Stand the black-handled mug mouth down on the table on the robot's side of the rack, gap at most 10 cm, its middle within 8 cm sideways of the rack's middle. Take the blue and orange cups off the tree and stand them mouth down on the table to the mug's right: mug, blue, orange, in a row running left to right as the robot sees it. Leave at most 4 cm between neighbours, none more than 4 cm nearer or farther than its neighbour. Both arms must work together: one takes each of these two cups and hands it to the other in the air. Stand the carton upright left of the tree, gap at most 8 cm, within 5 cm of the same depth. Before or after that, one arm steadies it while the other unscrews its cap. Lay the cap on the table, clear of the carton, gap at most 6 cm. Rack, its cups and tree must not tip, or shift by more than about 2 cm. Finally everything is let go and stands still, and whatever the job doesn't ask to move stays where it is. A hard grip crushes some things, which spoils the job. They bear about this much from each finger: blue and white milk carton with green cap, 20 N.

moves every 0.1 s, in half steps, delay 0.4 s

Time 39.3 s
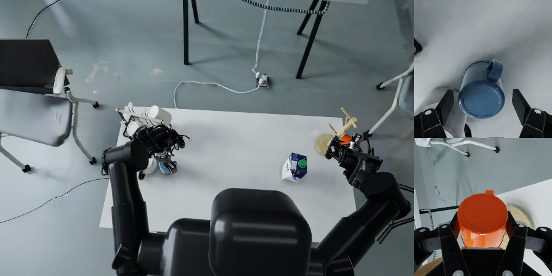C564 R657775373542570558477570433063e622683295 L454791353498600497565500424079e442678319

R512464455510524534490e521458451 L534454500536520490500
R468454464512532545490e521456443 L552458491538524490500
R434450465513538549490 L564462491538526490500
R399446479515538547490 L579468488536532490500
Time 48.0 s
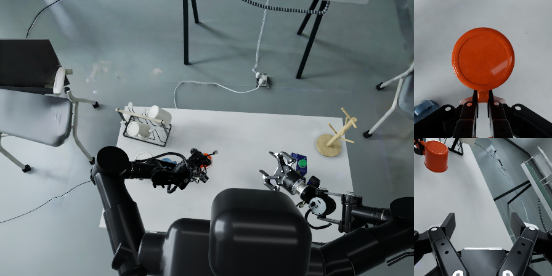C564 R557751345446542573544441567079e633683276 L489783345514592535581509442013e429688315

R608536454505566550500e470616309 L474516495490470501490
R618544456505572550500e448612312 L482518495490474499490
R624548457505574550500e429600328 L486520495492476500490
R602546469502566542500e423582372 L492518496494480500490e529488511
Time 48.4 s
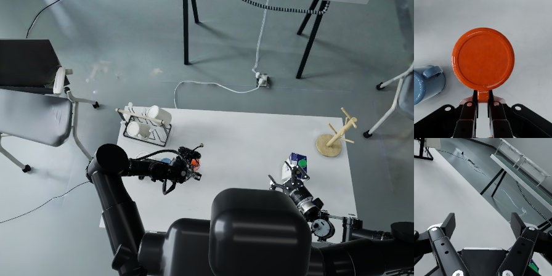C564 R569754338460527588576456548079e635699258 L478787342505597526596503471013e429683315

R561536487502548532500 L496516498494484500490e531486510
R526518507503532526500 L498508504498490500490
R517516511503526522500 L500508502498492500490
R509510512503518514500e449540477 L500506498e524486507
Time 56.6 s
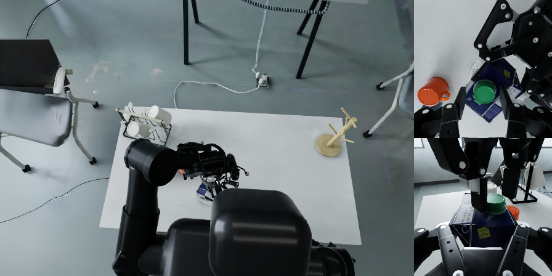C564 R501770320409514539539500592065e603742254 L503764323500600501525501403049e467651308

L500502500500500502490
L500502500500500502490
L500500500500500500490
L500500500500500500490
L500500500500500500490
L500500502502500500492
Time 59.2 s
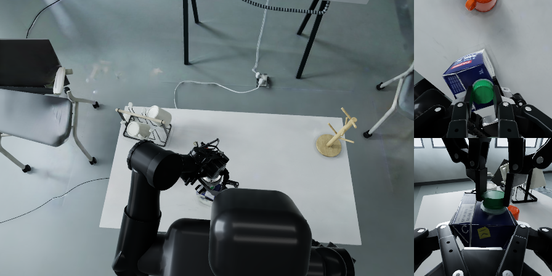C564 R501770320409514539539500592065e603742254 L504763323499600500567501574030e470649305

L498500504502472500500
L498500504502486500500
Le508496496
Le508496494
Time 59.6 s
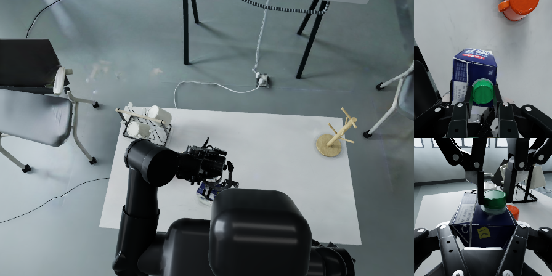C564 R501770320409514539539500592065e603742254 L504763323499600500524500597030e467650308

hold
hold
hold
hold
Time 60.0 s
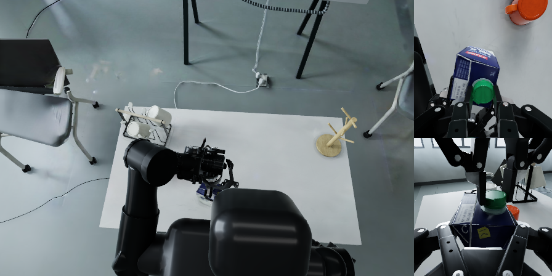C564 R501770320409514539539500592065e603742254 L504763323500600500518500598030e467650307

hold
L498494502
L500488502
L500482502
L500484502e509482483
L502484498e511482481
L502484498
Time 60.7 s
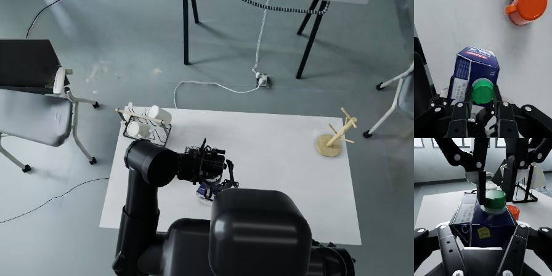C564 R500770320409514539539500592065e603742254 L504762323500600500519500598030e468649306

L504488498
L502494498
L502498498
hold
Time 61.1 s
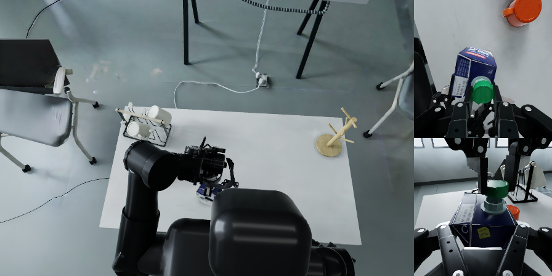C564 R500770320409514539539500592065e603742254 L504759323499600501518499598030e468647304

hold
L502498498
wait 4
L496496498
L492494500
L490492503
L488492503
R515496509 L486490503
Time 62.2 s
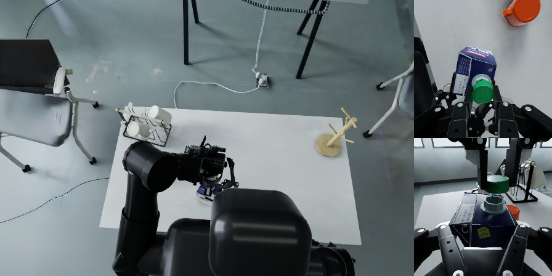C564 R500770320409514539539500592065e603742254 L504758323499600501518500598030e468646303

R531490516 L486490503
R560482529502494500500 L482494503500508500500e493490490
R578474536502490502500 L476498501498518498500e488490495
R606474540504494500500 L488536501498526496500
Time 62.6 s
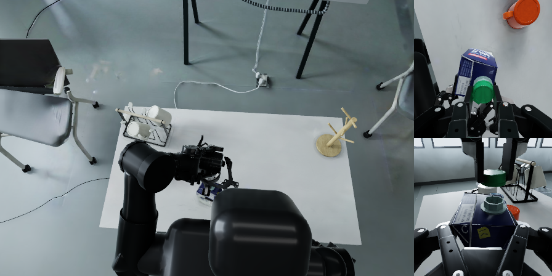C564 R501770320409514538539500592065e605741255 L502756323500600500518500598030e466644303

R622474534e575436524 L506574498498530494500
R630476535504506498500e577428516 L513594487496528494500
R626480535504512496500 L517592487498524494500e501578554
R623480546502524498500 L517586487498520494500e491582551
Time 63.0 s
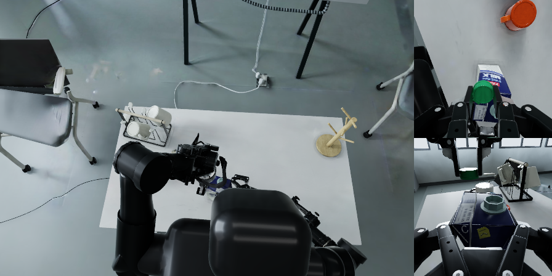C564 R514767325407514534535501594065e611737257 L499756323501600500528500596030e465644303

R621478556502534498500 L517582483498518492500
R614480566502544498500e531456482 L513580483499520490500
R606478577502552500500e523464485 L511580479501522490500e487578529
R598482579500554500500 L505574482503520490500e475578527
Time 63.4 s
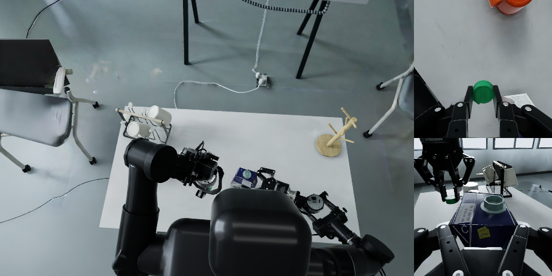C564 R539763332410514540541500591065e624725258 L502773323506600500546498589030e466656311

R595484585500558500500 L505568482501514488500
R595486587502558502500 L499554488502510492500
R593488585502556502500 L498544492502506496500
R597496585502554502500 L500536496e478546507
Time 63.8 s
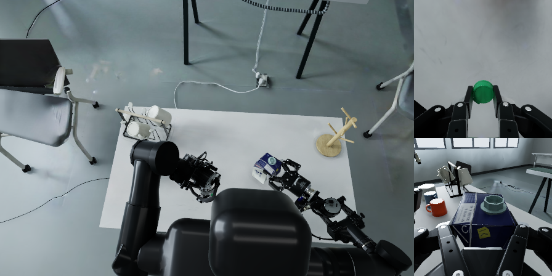C564 R565759349432515572573500569065e629718254 L505790320514599500560491579030e465671317

R599496583502550502500 L498532496e472546507
R598504573502544502500 L498524496
R594508565504540500500 L498518498
R581522550502532500500 L500508500
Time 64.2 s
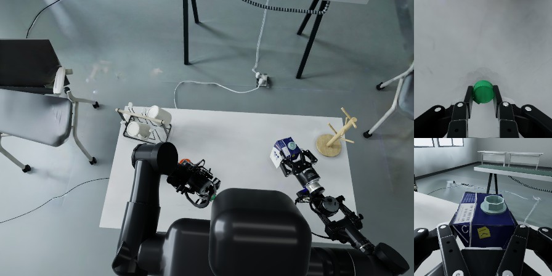C564 R584759364463516592593500538065e627721253 L506798319518598501564487576030e463679319

R566528539502526502500 L498504500e482516501
R543532524502518502500 Le476516501
R519534513502512502500
R504526506502506500500
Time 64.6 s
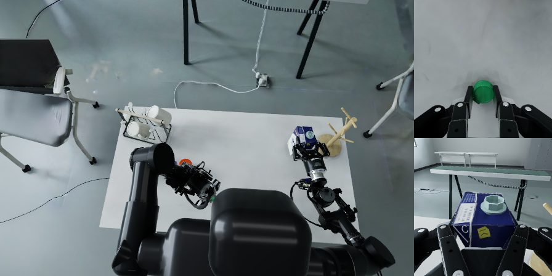C564 R606762379495515599600499505065e622727259 L506802319518598501563488576030e460686320

R498518504
R498504504
R496498504 Le488508501
R494498502 Le488508501
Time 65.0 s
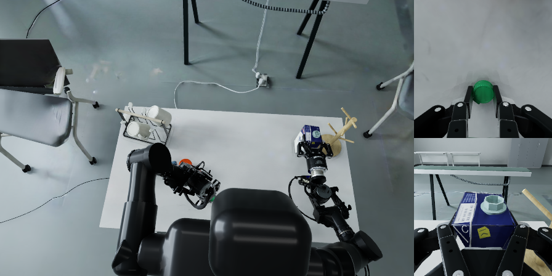C564 R612770381505515599600499495065e617731263 L505802318518598501564488576030e457687320

R494498502
R494498502
R496498502
R496498502
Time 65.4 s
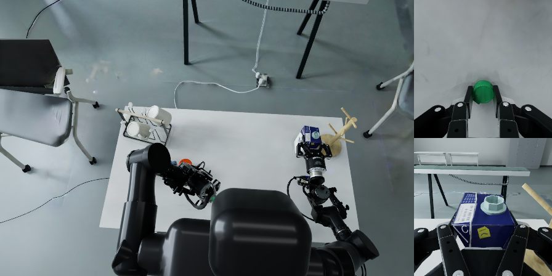C564 R612771382505515599600499495065e616732264 L506802319518598501564487576030e457688320

hold
hold
hold
R500498500500500500523 L500500500500500500520
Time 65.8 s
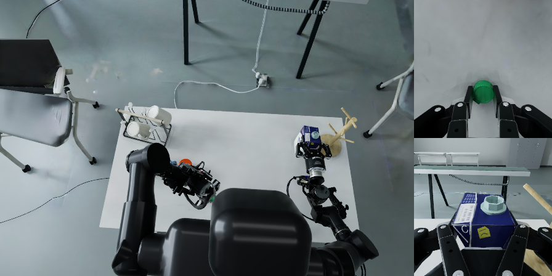C564 R612771382505514599600499495065e616732264 L505802319518598501564488576030e456688320

R500498500500500500523 L500500500500500500520
R502498500500500500516 L500500500500500500515
hold
hold
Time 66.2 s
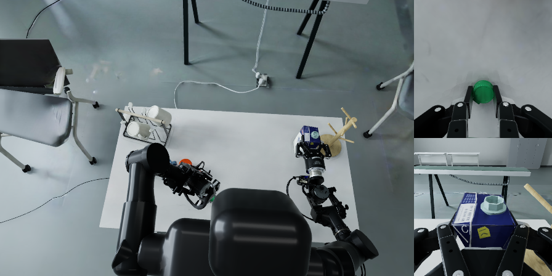C564 R611771382505514599600499495071e616732264 L505802319518598501564488576035e456688320

hold
hold
R499492482 L500490500
R498486464 L500478500
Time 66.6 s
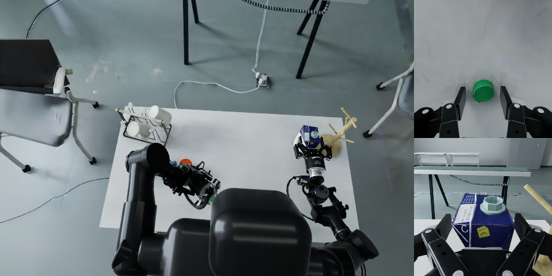C564 R611770382505514599600499495087e616732263 L505802319518598501564488576050e456688320

R499482446 L502462500
R497478436 L502452502
R472476421490484507500 L488436503499500484500
R447478411483466513500 L472426505499500472500e395452484
R418486418479460511500 L446432509498498470500
R394500431478460507500 L438440509498498470500
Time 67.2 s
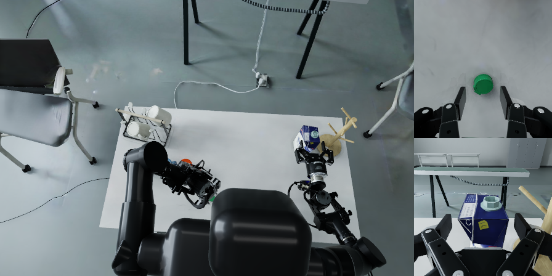C564 R611766372505514599600500495087e621727255 L505796318518598500564488576050e451683320

R375508441480462503500 L432450510499496474500
R375516445480464499500 L436452509501496476500
R373518449482464497500 L440454509501496476500
R373516453484466495500 L440456509499496476500
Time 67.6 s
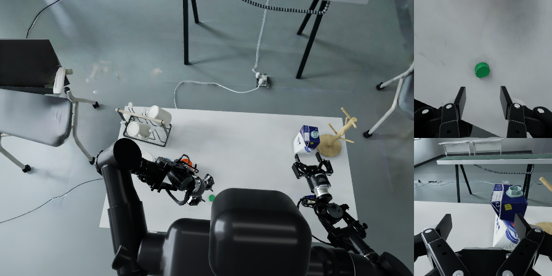C564 R595764357478527594597509520087e629718246 L498783318538592498562476575050e434675315

R373518451484466493500 L440456509499496476500
R373520449483466491500 L440454509501496476500
R375522449483466487500 L444452509501496476500
R373522449485466487500 L446454511499496478500
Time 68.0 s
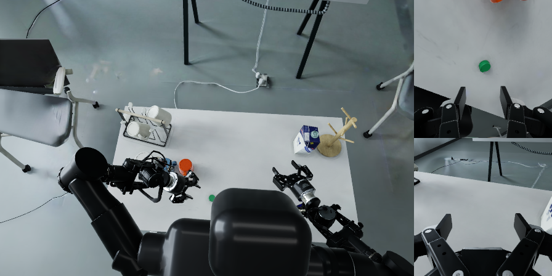C564 R569768346457541581590511542087e630716248 L486774319554584497556466576050e416671303

R373524449485464485500 L452460511499498480500
R375528447485464481500 L458464508501498484500
R379530448487464477500 L468472504499498486500
R381534448487462475500 L474476503499498488500
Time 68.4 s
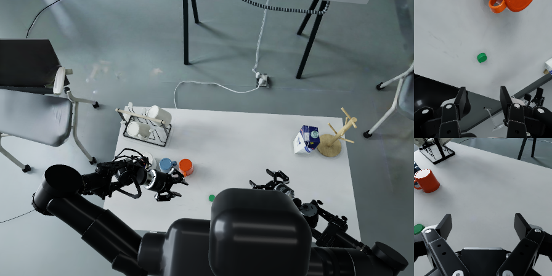C564 R545774335444555562578509562087e626722256 L475764320568574497549458577050e405669291

R400538459489464475500e431500626 L482484503500498492500
R414540466491464472500e430462652 L486490501500498494500
R447542485496468470500 L494494500
R462538494497474474500
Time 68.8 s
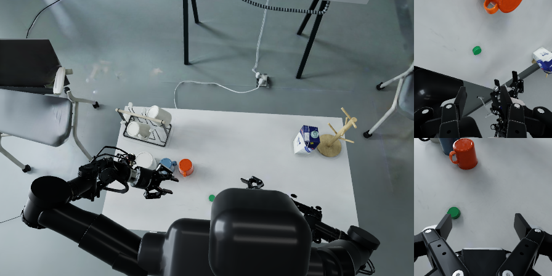C564 R521782323442572540561506579087e614729272 L469758321575566497544453577050e401670285

R480530499497482482500
R488520505499488486500 Le494508494
R496512502500494492500e479478527 Le494508494
R498502504
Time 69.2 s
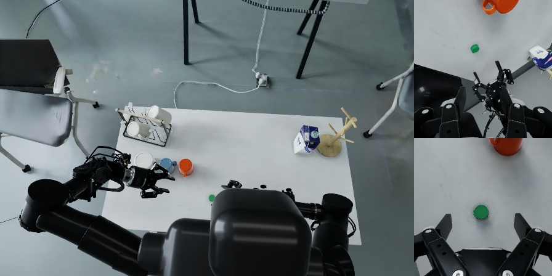C564 R509789318449582524545503589087e603726292 L467757321577564498542452577050e400670284

hold
hold
hold
hold
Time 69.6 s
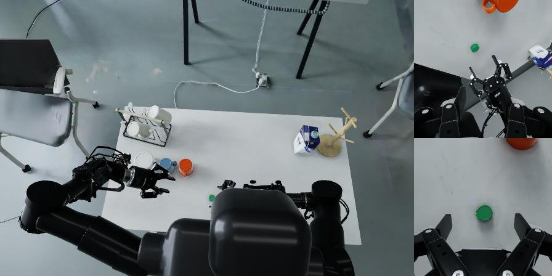C564 R507793318454587519539501592087e596721300 L467757321577564498542452577050e399671283

hold
hold
R496514504500500500463
R492526508500502500463
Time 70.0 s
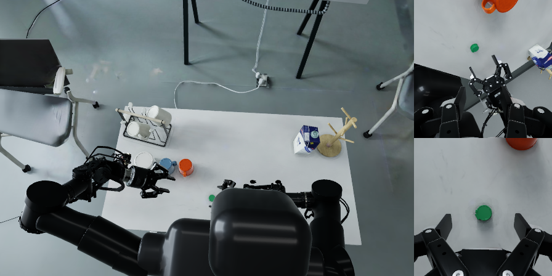C564 R507793318454587519539500592087e596721300 L467756321577564498542452577050e399671283

R490536507500500500473
R488542503500500500492e473488517
R492536500e471482522
R494526504
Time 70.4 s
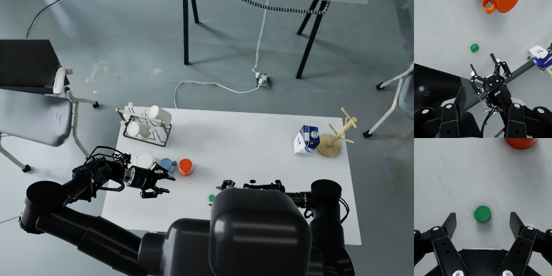C564 R506795319454587520539500592057e595721301 L467756321577564498542452577050e399671283

R496514502
R496504500
hold
hold
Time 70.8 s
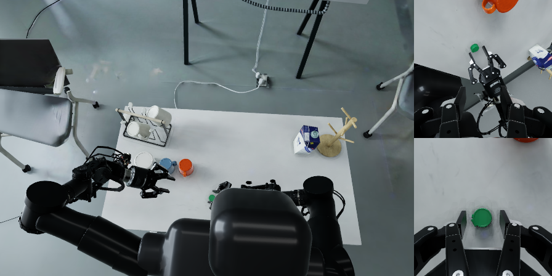C564 R505802320454587520539500592050e591720303 L467756321577564498542452577050e399671283

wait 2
R500500498500500500495
R500500498500500500495
R500500500500500500490
R500500500500500500490
R500500500500500500490
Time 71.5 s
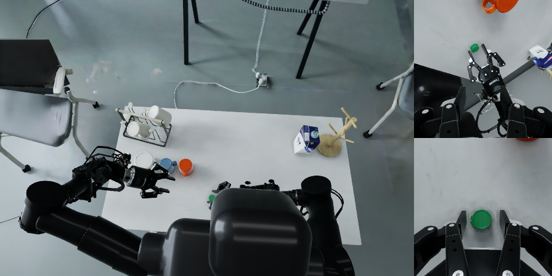C564 R504803320454587520539500592049e590720303 L467756321577564498542452577050e399671283

R500500500500500500490
R500500500500500500490
R500500500500500500492
R500500500500500500494
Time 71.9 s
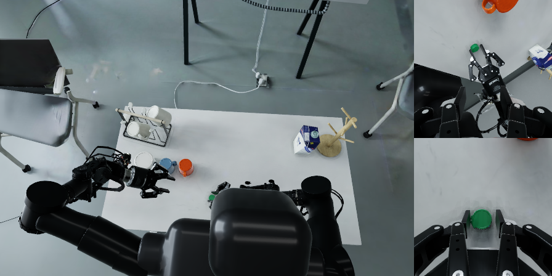C564 R504803320454587520539500592038e590720303 L467756321577564498542452577050e399671283

R500500500500500500495
R500500500500500500495
R500484500500500500505
R500468500
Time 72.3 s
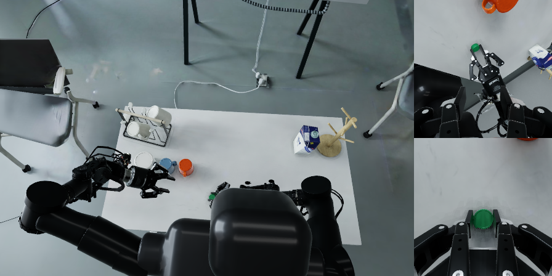C564 R504803320454587520539500592031e590720303 L467756321577564498542452577050e399671283

R529452515500508500500
R559446525500516500500e551446513
R594464539502520500500e570434506
R613484546502516500500
R625502548500516498500
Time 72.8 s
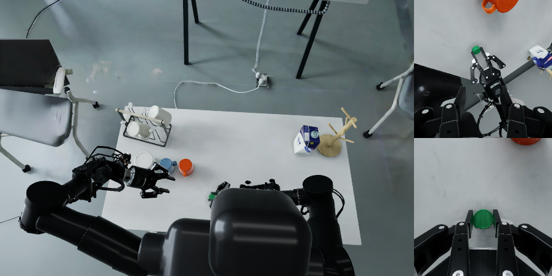C564 R506797320454587520541501591031e594717304 L467756321577564498542452577050e399671283

R623504550502516498500
R623504548502514498500
R625504548500514498500
R627502549500514498500
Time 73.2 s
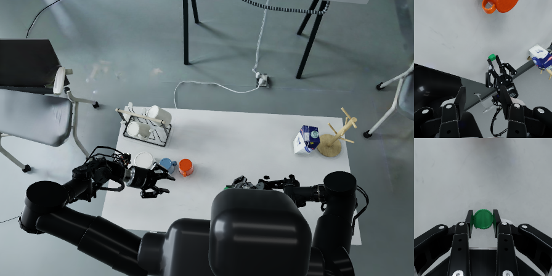C564 R526793328457586525552501585031e607707302 L467756321577564498542452577050e399671283

R625502549502514498500
R625498549502514498500
R625496549502514498500
R627492551502514498500
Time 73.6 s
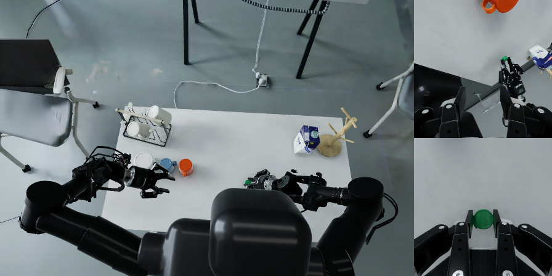C564 R547793335459587528558501581031e618700296 L467756321577564498542452577050e399671283

R625492549500514500500
R625492549502516498500
R625492548502516498500
R612498542502516498500
